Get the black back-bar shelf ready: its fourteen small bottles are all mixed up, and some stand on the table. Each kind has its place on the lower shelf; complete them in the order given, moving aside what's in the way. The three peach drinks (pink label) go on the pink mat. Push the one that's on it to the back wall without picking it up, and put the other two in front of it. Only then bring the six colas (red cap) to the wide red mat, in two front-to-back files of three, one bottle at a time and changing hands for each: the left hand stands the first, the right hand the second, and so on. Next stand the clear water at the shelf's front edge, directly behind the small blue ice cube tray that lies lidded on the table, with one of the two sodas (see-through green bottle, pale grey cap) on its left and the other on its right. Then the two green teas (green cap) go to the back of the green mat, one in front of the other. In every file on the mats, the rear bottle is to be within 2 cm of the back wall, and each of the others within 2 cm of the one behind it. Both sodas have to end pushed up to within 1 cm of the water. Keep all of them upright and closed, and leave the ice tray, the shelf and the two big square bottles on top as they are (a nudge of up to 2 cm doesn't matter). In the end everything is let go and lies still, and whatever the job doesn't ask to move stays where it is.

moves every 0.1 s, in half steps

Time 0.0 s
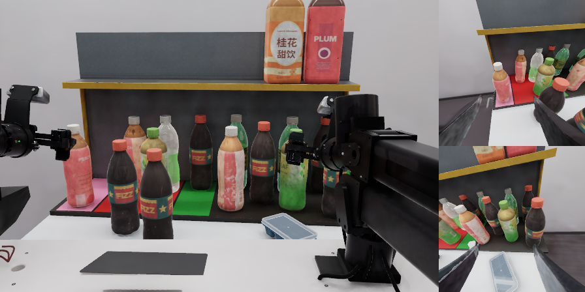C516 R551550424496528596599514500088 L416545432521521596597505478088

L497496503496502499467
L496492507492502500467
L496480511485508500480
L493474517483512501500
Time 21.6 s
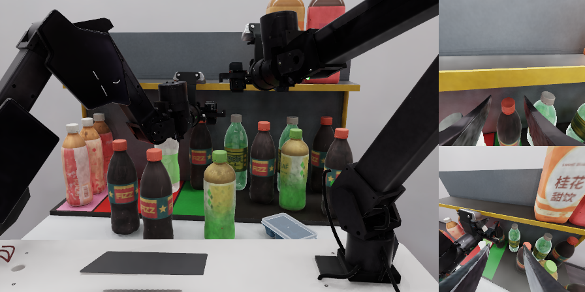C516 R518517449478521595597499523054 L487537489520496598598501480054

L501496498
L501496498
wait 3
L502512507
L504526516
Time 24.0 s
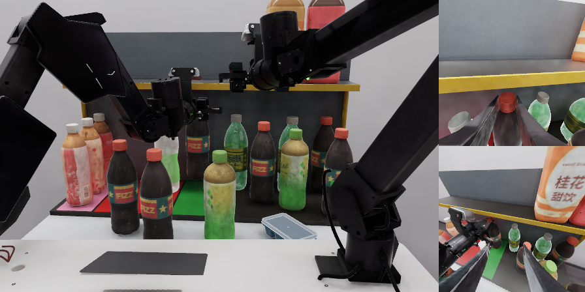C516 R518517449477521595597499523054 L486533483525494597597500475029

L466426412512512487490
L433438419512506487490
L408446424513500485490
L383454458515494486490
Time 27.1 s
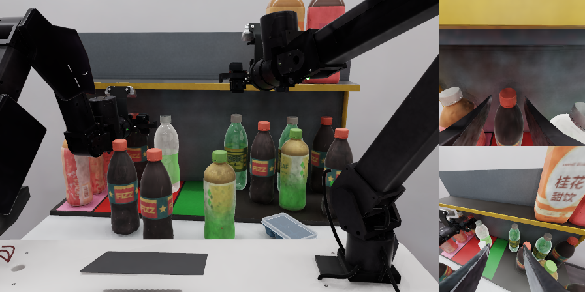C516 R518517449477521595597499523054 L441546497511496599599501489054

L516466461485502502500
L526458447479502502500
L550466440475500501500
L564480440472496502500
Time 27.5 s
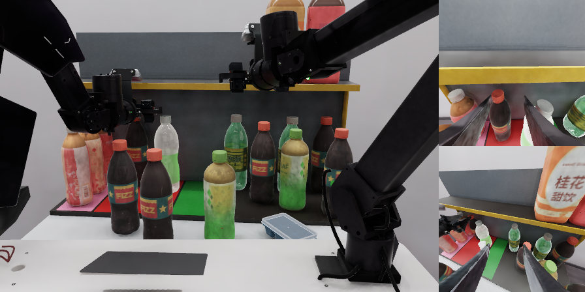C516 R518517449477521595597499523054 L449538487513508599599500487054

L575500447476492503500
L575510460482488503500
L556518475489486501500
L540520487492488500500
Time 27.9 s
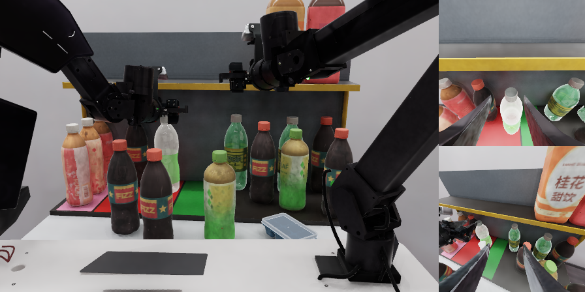C516 R518517449477521595597499523054 L463539480509518598600501491054

L515512498496492499500
L504502501
L498498501
L498496501
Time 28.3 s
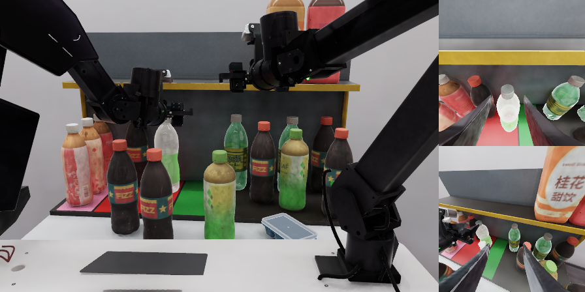C516 R518517449477521595597499523054 L465541480507519598600501492054

L498496501
hold
hold
hold
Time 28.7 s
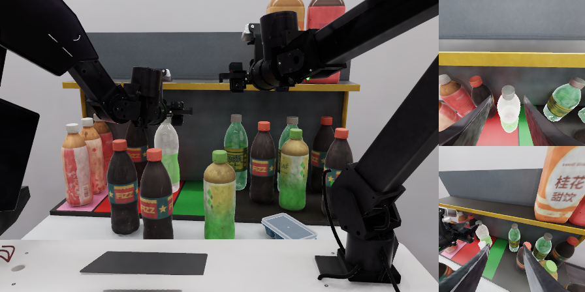C516 R518517449477521595597499523054 L465540480506519598600500493054

R503510505504504499500 L500512519
R508518509506508500500 L502524540
R518534518512518502500 L503526545500500500490
R524540524516524503500 L502520540502500501490
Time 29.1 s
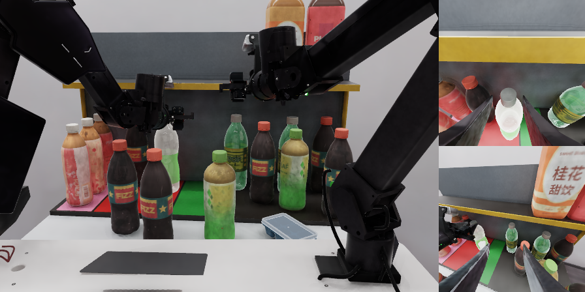C516 R520523451484517597599498517054 L465545487505520598600500495047

R526540525520526504500 L505508525502502499462
R524532524522526505500 L502502513502502501467
R524530524522526505500 L503496503502502501481
R525530522520524504500 L502496501502502501484
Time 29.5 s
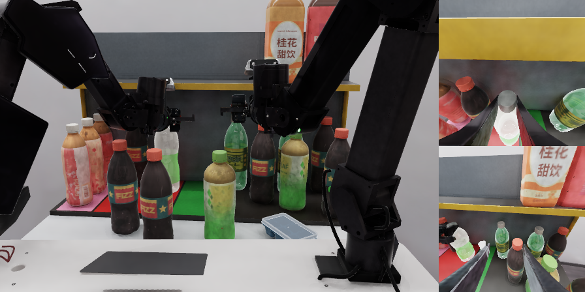C516 R524532456499507600600498501054 L465546489505520598600500495028

R525530522520522502500 L503478503506502495485
R524532524518522501500 L504462507511502491485
R521526521516520501500 L504436507514500490490
R519518520514516502500 L503408509517500486490
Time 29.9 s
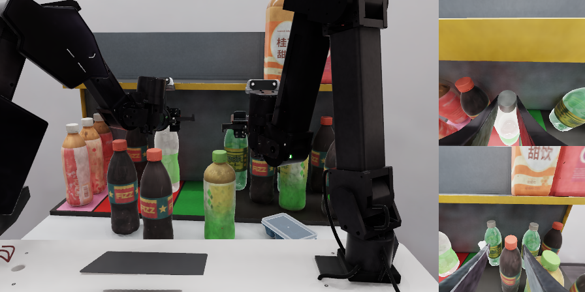C516 R527540460511498599599498489054 L465545489506521598600501494028

R511504512510510503500 L530408505517500486490
R505498504506504502500 L556414502517498484490
L585440495514500488490
L599464492509500490490
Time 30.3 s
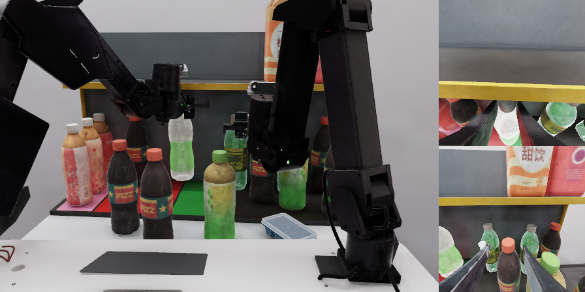C516 R528540461514494599599500486054 L477538489507517598600499493028

L579480495507498490490
L555480498508496488490
L522484505510494488490
L502486507512494489490
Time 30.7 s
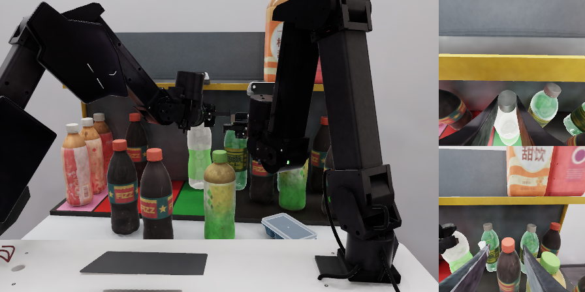C516 R528540461514494599599499486054 L487543487508519598600500492028

L494492505508494494490
L493494502503496497490
L494494500502496499528
L494500500500498500528
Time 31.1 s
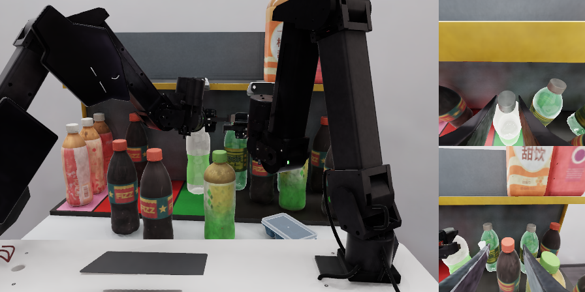C516 R528540461514494599599499486054 L486546487507519598600500493043

L496500499500498500519
hold
hold
hold
R502510515 L495492488498502501500
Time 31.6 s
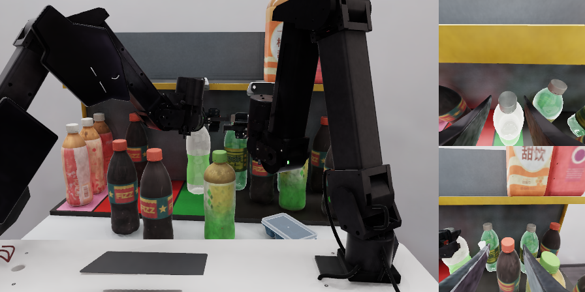C516 R528541462514494599599499486054 L486546487507519598600501493054

R504518528 L490484478494504500500
R503520537 L486470464492506500500
R503518539 L482466455490508499500
R500512527502498501489 L467470438487510500500
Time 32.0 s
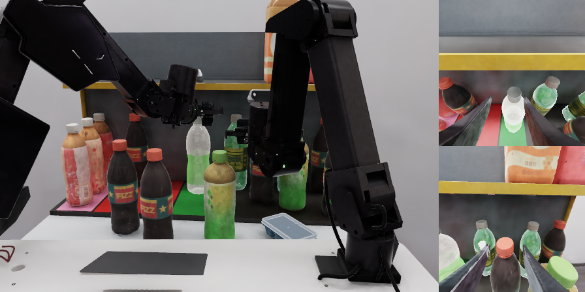C516 R530545468515495599599498484052 L482541480510524597599501490054

R499506518503498503489 L451472422485514502500
R498498508503498503462 L432480406483514501500
R497496503503498503467 L425490396483516501500
R498494501501498502481 L423506389484514504500
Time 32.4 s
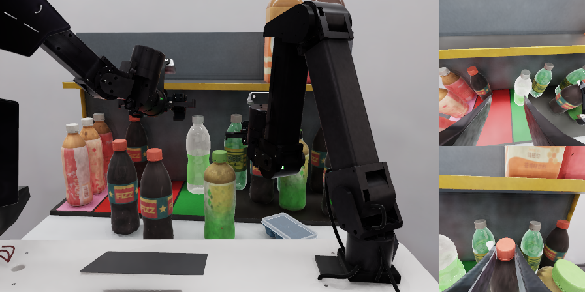C516 R530546470515495599599498485029 L468536462517534593598500482054

R498496499501498502484 L424516387487514502500
R498482499507498504484 L426524385489514503500
R498466501512498508484 L428526388489512503500
R498444501516500509490 L439530404491510503500
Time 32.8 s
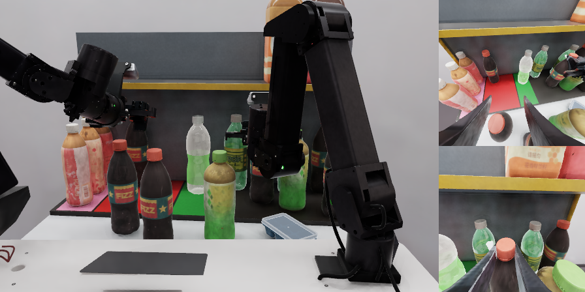C516 R530546470515495599599498485029 L454539440525539588596500473054

R498422499520498510490 L445534419491508503500
R490416497520498510490 L459534443493506504500
R480424496518496510490 L468532461493504504500
R453430490514490508490 L482520482
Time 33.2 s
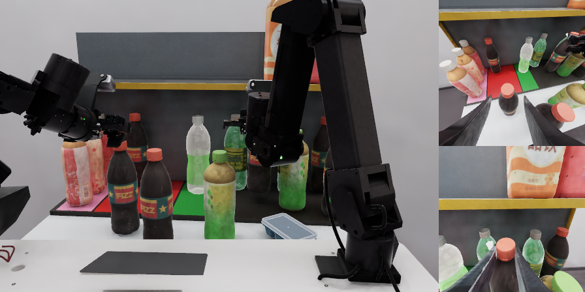C516 R527539469514493599599499486029 L446544429528543586595500469054

R431426485512488508490 L494510494
R406420480514484510490 L501506498
R390420477514482510490 L501504498
R383432479512484510490 L501504498
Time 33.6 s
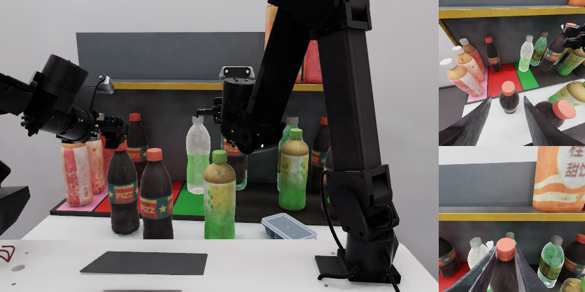C516 R508531466504493600600500496029 L446544429528544586595500469054

R384442483510486509490 L500504500
R381452493510488509490
R377462500508488509490
R379466520507488511490
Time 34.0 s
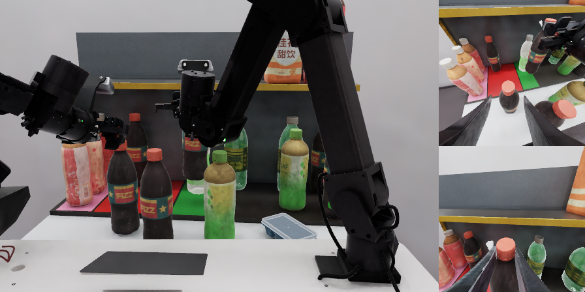C516 R485529465495493600600501505029 L446544429528544585595500469054

R386466536509490511490
R409470566509494511490
R426474586510496509490
R447484592512498510490
